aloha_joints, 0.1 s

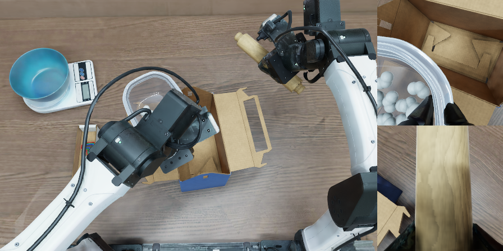R joints 5 103 102 -61 -19 -33, 430 -167 246, 40 37 -84, 66 -75 -1, 36. L joints -42 79 83 -68 -5 23, 242 48 258, 39 -22 -90, -85 -45 -26, 6. Camera 26 22 900, 36 0 -93, -2 -100 -1
[-0.739, 1.374, 1.440, -1.186, -0.096, 0.409, 0.07, 0.088, 1.804, 1.780, -1.069, -0.339, -0.569, 0.40]

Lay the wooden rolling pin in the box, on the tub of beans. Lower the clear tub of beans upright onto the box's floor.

[-0.804, 1.399, 1.492, -1.165, -0.065, 0.452, 0.00, 0.088, 1.804, 1.780, -1.069, -0.339, -0.569, 0.27]
